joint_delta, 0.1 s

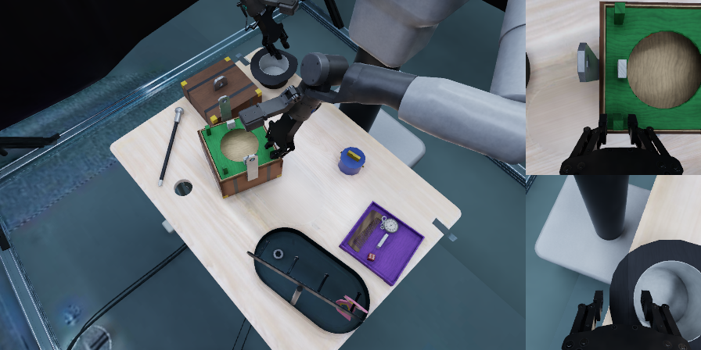R joints 78 92 -127 -118 7 -12 46, 123 -249 65, -20 54 -82, 94 34 -1, 45. L joints -78 28 103 -104 -131 18 63, 414 17 119, 39 -13 -91, -32 -95 0, 25. Camera 731 332 879, -30 -33 -90, -74 67 0

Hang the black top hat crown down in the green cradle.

R496491495508495494491501 L500500500500500500500501
